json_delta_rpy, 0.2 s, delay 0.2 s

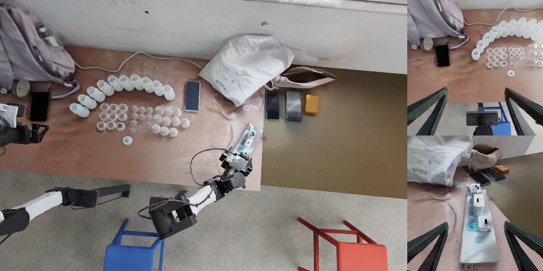R 270 -523 90, 80 -38 -45, -42 -91 1, 98. L 277 269 317, 47 -2 -88, -2 -100 1, 98. Camera 170 -366 1115, 16 2 -99, 10 -100 0

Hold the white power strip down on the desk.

{"right": {"position": {"x": -0.1, "y": 0.3, "z": 1.0}}}
